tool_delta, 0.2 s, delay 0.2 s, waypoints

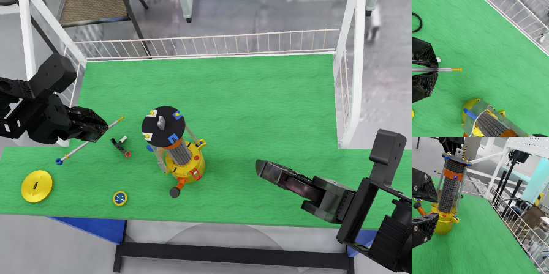R -11 681 233, -72 39 57, 54 84 10, 19. L -339 718 350, 36 90 24, 48 4 -88, 6. Camera 874, -15 91 39, 99 16 0

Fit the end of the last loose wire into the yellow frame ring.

R501499500500500500501 L508550479497509516494
